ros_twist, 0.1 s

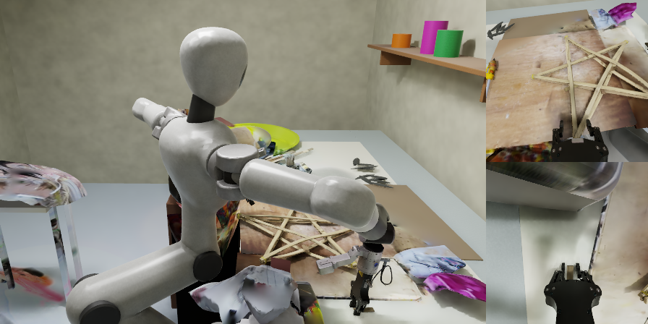R 321 -385 5, -12 7 -99, 43 90 1, 28. L 320 220 110, 43 -31 -85, -57 -82 1, 59. Camera -434 -1036 818, 46 82 -35, 87 -49 0

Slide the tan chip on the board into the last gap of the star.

right_twist: {linear: {x: -0.001, y: 0.001, z: 0.006}, angular: {x: 0.00, y: 0.00, z: 0.00}}
right_gripper: {position: 0.029}
left_twist: {linear: {x: 0.000, y: 0.000, z: 0.000}, angular: {x: 0.00, y: 0.00, z: 0.00}}
left_gripper: {position: 0.060}
